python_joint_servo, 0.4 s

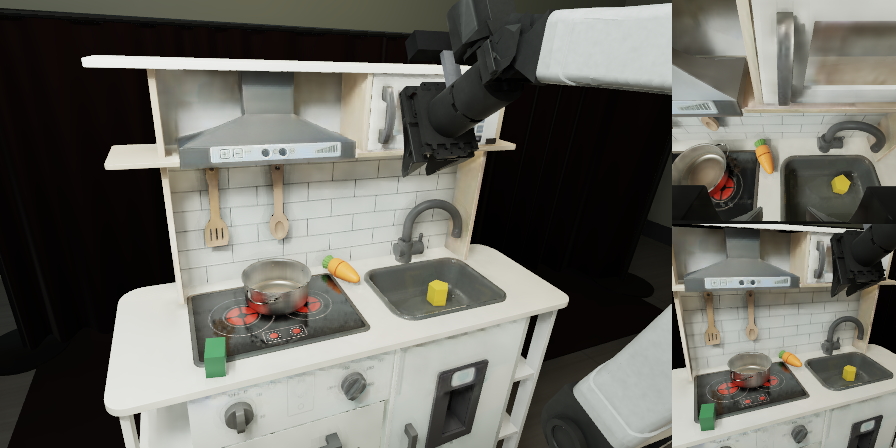R joints -1 71 71 -32 0 0, 363 -3 263, 84 -1 -54, -1 -100 0, 38. Camera -146 322 424, 86 -34 -39, -35 -94 4
arm.servo_j([-0.009, 1.246, 1.238, -0.559, 0.000, -0.004])
arm.gripper.move(0.038)

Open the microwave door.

arm.servo_j([-0.028, 1.173, 1.063, -0.211, -0.036, -0.009])
arm.gripper.move(0.040)
